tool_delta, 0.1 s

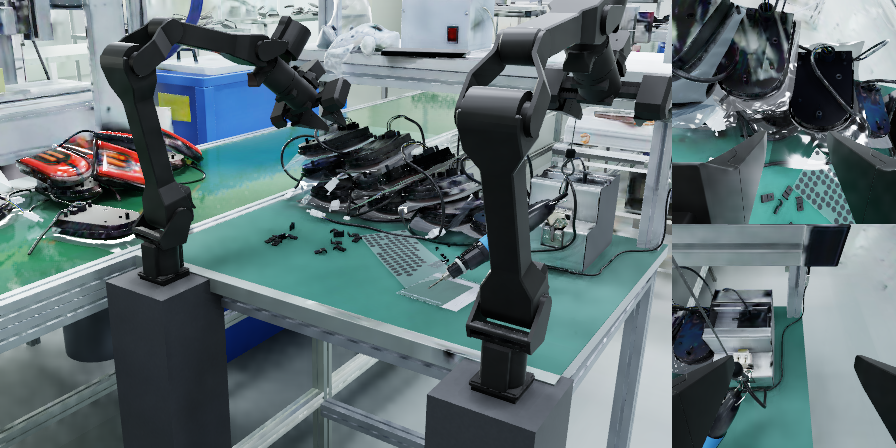R 414 198 1084, 46 62 63, 81 0 -59, 85. L -6 275 1424, 64 64 42, 73 -34 -60, 42. Camera 489, 0 32 95, 100 0 0

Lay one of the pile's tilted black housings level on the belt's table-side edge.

L488524543487498492486
